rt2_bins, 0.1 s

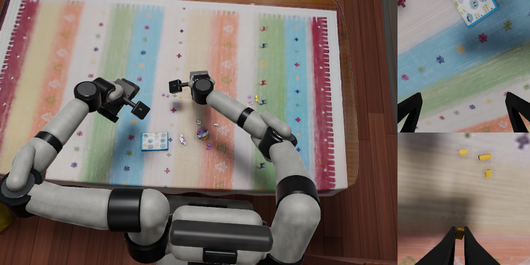R 516 61 39, 10 2 -99, 98 14 11, 9. L 388 306 184, 0 0 -100, -88 48 0, 89. Camera -4 39 1221, 29 1 -96, 5 -100 0

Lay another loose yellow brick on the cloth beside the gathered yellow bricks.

0 131 135 125 128 126 135 242 128 128 128 128 128 128 0
